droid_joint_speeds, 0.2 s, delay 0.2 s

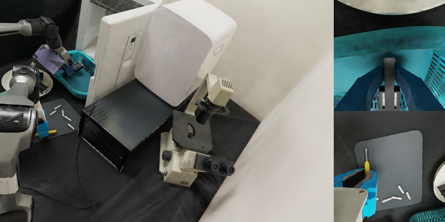R joints 53 100 -73 -4 63 32, 258 -37 19, 13 -5 -99, 40 92 1, 11. L joints -6 131 -119 -4 66 -44, 555 206 25, 35 -4 -94, 10 100 -1, 15. Camera -108 -560 879, 71 23 -67, 57 -75 35

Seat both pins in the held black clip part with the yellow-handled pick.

[0.00, 0.00, 0.01, -0.01, -0.01, 0.00, 0.95, 0.00, 0.00, 0.00, 0.00, 0.00, 0.00, 0.92]
